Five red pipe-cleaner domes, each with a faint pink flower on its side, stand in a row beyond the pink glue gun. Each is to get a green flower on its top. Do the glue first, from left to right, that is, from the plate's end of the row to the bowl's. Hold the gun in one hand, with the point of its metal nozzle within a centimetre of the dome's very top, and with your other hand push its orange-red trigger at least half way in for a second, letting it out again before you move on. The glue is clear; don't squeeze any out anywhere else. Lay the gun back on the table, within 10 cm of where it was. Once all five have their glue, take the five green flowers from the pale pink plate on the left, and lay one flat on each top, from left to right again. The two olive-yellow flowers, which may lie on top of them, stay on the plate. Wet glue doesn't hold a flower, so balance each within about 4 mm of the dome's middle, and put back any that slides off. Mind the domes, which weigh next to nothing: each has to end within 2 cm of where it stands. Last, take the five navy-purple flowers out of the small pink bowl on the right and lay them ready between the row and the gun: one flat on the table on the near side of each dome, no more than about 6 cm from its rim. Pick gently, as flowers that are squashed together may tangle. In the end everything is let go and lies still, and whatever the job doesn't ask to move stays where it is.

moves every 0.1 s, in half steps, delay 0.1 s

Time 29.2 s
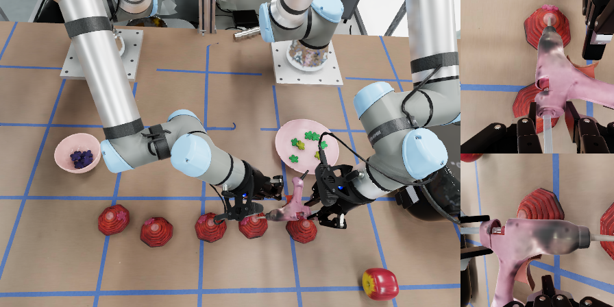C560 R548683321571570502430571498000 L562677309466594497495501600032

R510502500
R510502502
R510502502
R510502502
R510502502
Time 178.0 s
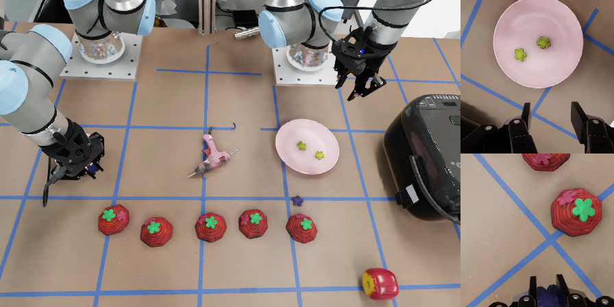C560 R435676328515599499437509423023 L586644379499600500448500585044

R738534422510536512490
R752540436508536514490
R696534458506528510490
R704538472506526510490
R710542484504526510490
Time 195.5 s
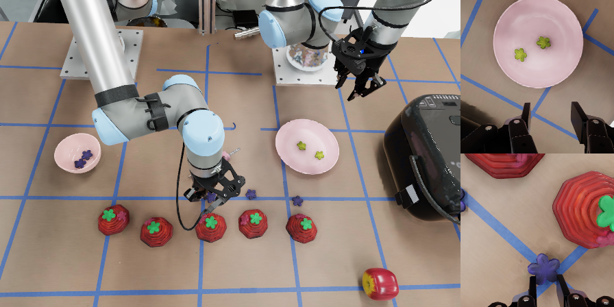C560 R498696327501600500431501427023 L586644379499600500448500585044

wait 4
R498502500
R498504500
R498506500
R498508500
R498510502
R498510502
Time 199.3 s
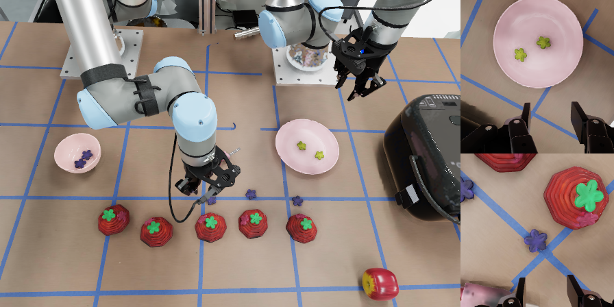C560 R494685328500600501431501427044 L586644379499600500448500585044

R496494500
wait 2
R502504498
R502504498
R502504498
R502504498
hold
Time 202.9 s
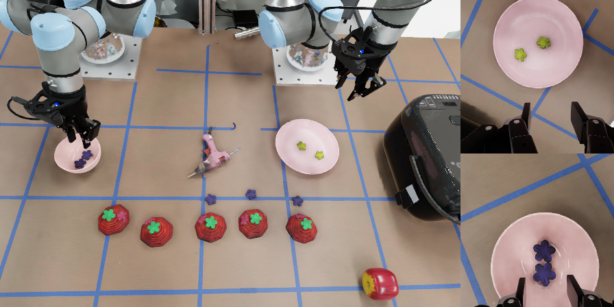C560 R410683356489596473408500538044 L586644379499600500448500585044

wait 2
R500508496500500500482
R498518496500498500482
R498526494498498500482
R496532492
R496534492498498500494
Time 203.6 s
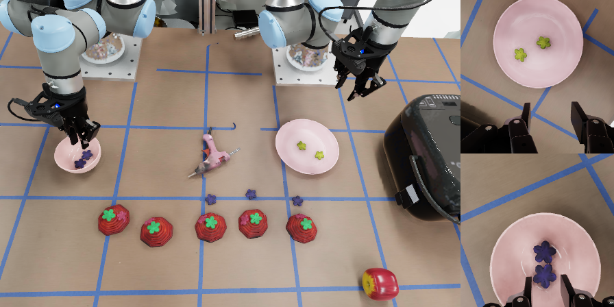C560 R410684355489596473407500538028 L586644379499600500448500585044

R496536492
R496528494
R496526494
R498526494500498500500
R498524494
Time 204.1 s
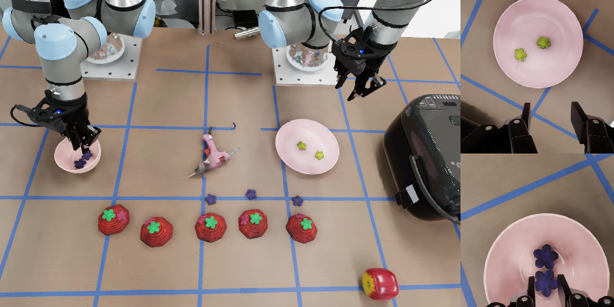C560 R409689354489595472407500537025 L586644379499600500448500585044

R498524494
R498522494
R498522496
R498520496
R498518496
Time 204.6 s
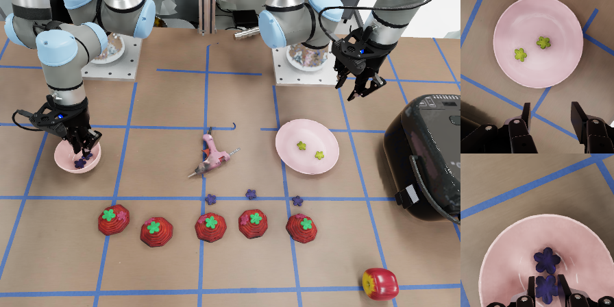C560 R409692353489595472407500536025 L586644379499600500448500585044

R498516496
R498516496
R498514496
R498514498
R498512498
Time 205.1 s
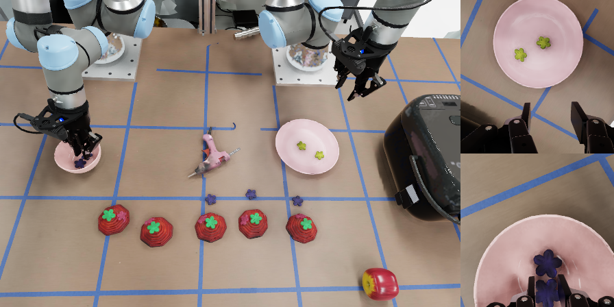C560 R409694352489595472407500536025 L586644379499600500448500585044

R498510498
R500510498
R500510498
R500510498
R500508498
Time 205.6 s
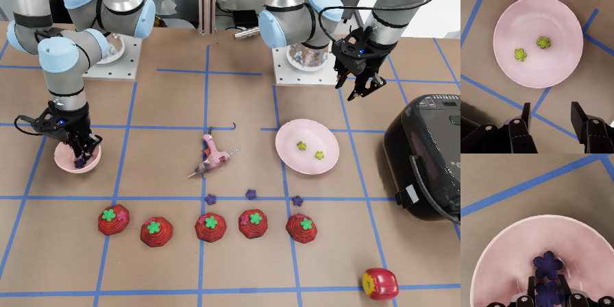C560 R409696352489595472407500536025 L586644379499600500448500585044

R500508498
R498508498
R498508498
R498510498
R498510498
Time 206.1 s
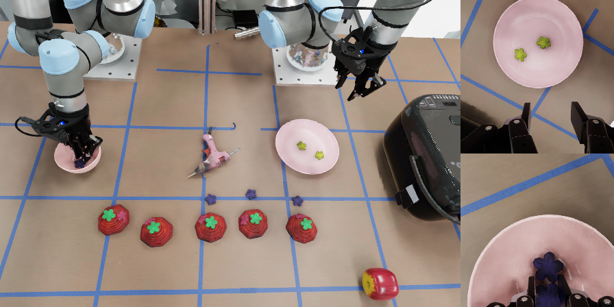C560 R408697352489595472407500536025 L586644379499600500448500585044

R500508498
R500506498
hold
hold
hold
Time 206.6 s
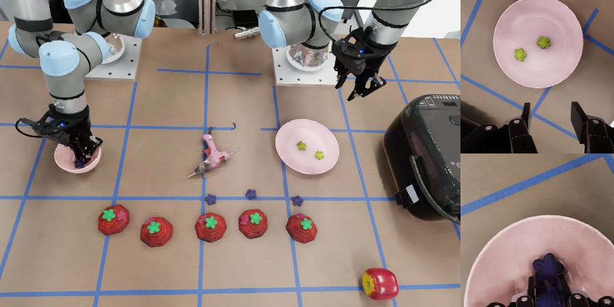C560 R408698352489595472407500536025 L586644379499600500448500585044

hold
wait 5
R500500500500500500474
R500498500500500500474
R500498500500500500474
hold
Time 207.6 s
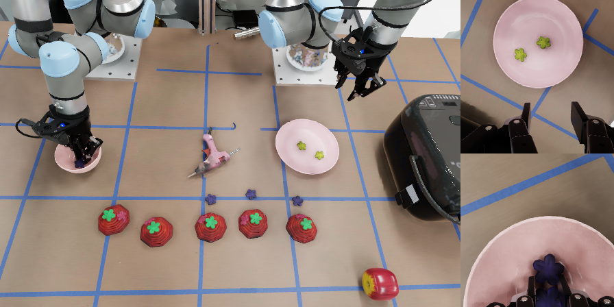C560 R408698351489595472407500536023 L586644379499600500448500585044

R502476508500500500477
R506452514500500500477
R512416526500500500477
R516386534
R520378534
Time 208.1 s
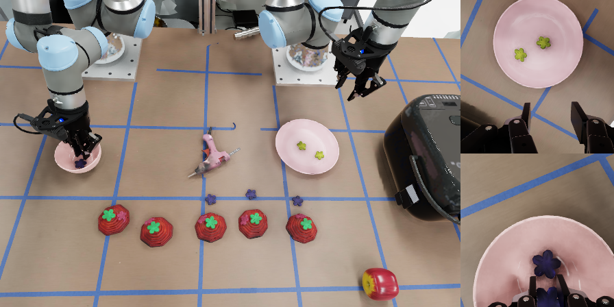C560 R409693353489595472407500536023 L586644379499600500448500585044

R524382530
R518412522
R514442514
R508468508
R504484504
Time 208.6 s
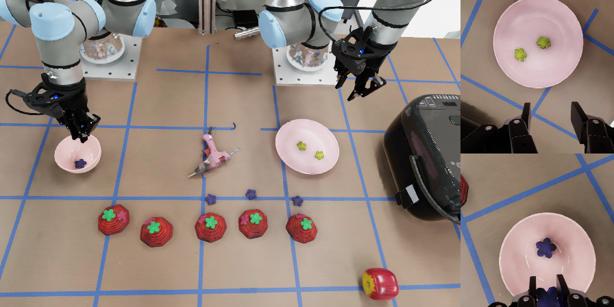C560 R412677357489595472407500536023 L586644379499600500448500585044

R502494502
hold
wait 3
R506500488
R526502458500496500490
R560506412502490500490
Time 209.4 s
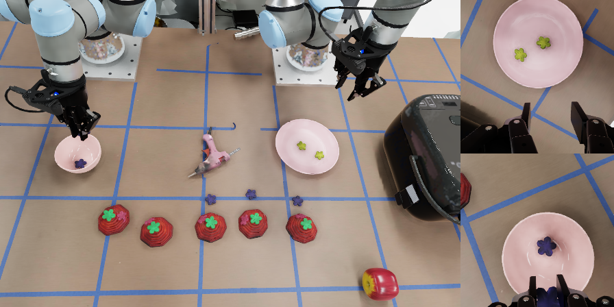C560 R412676357489595472407500536023 L586644379499600500448500585044

R604518364502486500490
R654538328502482500490
R702564308504478502490
R670558350502482502490
R694580358502482502490
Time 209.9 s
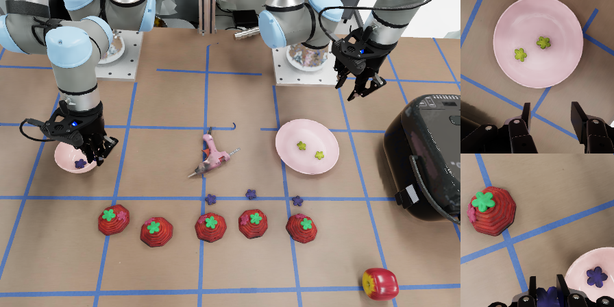C560 R429679337491596472404500529023 L586644379499600500448500585044

R706594378502482502490
R664578410502486500490
R662582426502488500490
R628568448500490500490
R592550466500494500490
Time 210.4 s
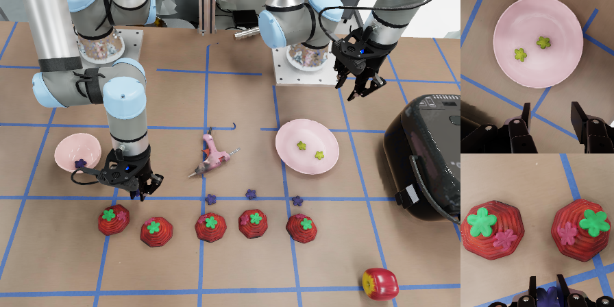C560 R456691319493596473402499521023 L586644379499600500448500585044

R558532480
R532518490
R514510494
R506506498
R502504498
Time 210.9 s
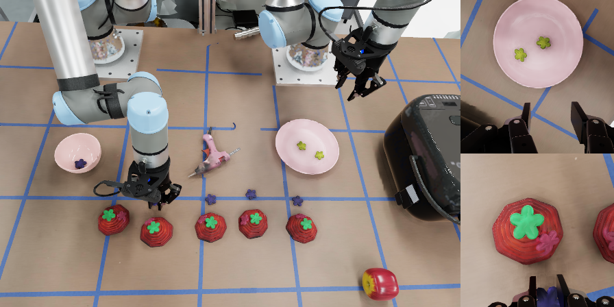C560 R465695316494596472402499519023 L586644379499600500448500585044

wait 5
R500502500
R500504500
R500506500
R500508500498500502490
R500510500
R500510502
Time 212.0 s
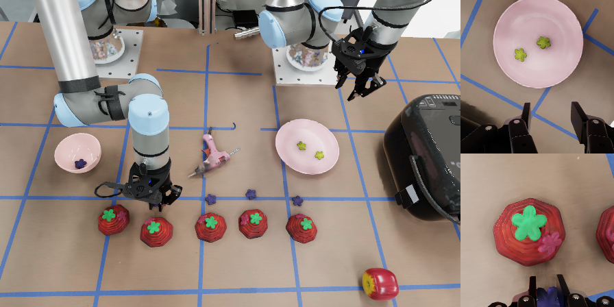C560 R465696316493596472402499519023 L586644379499600500448500585044

R500508502
R500508502
R500508502
R500508502
R502510502
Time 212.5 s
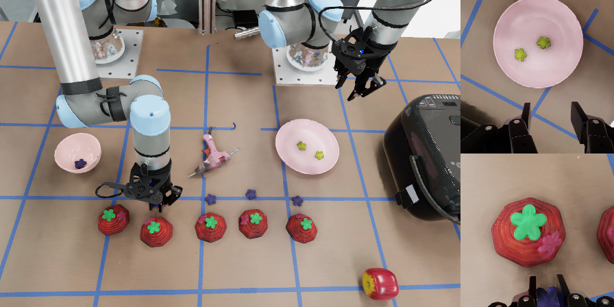C560 R465697316493596471402498519023 L586644379499600500448500585044

R502510502
R502510502
R500510502
R500506502
R500504502
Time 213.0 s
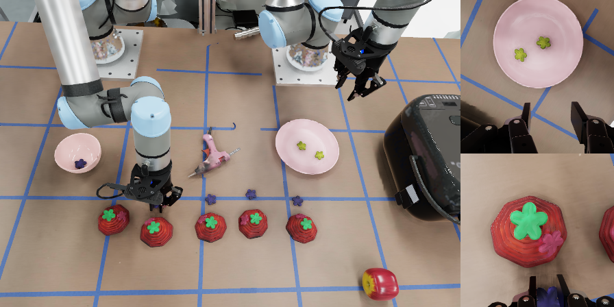C560 R465699316493596471402498519023 L586644379499600500448500585044

hold
hold
hold
R500502500500500500521
R500500500500500500521
R500482500500500500520
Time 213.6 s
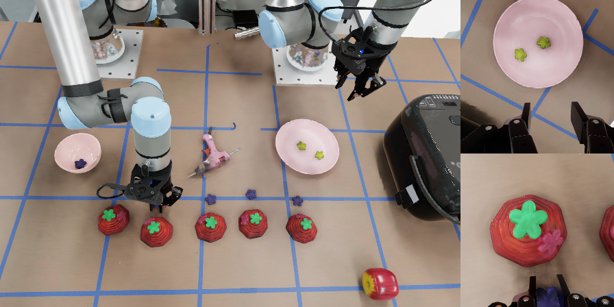C560 R465699316493596471402498519023 L586644379499600500448500585044

R498464500500500500521
R492434506500500500516
R484406508
R476404512
R470408516
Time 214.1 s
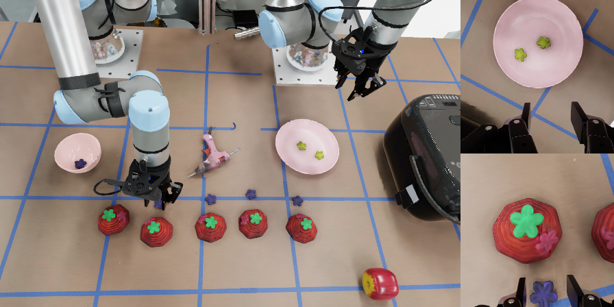C560 R464693317493596472402498519043 L586644379499600500448500585044

R474434514
R482456510
R488476506
R494486502
R496492502
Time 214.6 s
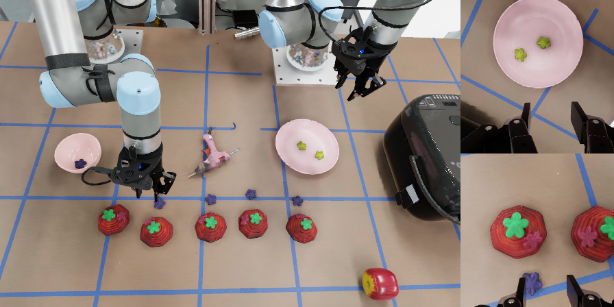C560 R461684318493596472402498519043 L586644379499600500448500585044

R498494500
R498496500
hold
hold
hold
